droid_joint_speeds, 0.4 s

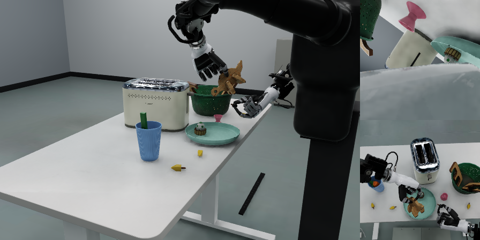R joints 33 -52 7 104 90 1 -20, 318 -100 52, 92 32 -22, -39 74 -55, 17, tips -45 124 183, -48 165 202, -49 123 148, -68 130 137, -88 137 128. L joints -102 34 17 -84 50 -37 -19, 302 39 193, -77 -35 -53, 56 -78 -30, 10, tips 37 118 189, 39 166 199, 43 125 148, 65 130 141, 85 134 133. Camera -102 1095 403, 46 -83 -31, -88 -48 0

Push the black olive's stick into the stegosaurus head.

[0.05, 0.34, -0.07, -0.20, -1.03, 0.52, 0.23, 1.00, 0.000, 0.000, 0.000, 0.000, 0.000, 0.000, 0.000, 0.000, 0.000, 0.000, 0.000, 0.000, 0.000, 0.000, 0.000, -0.02, -0.08, -0.01, -0.13, 0.17, 0.04, -0.05, 1.00, 0.000, 0.000, 0.000, 0.000, 0.000, 0.000, 0.000, 0.000, 0.000, 0.000, 0.000, 0.000, 0.000, 0.000, 0.000]
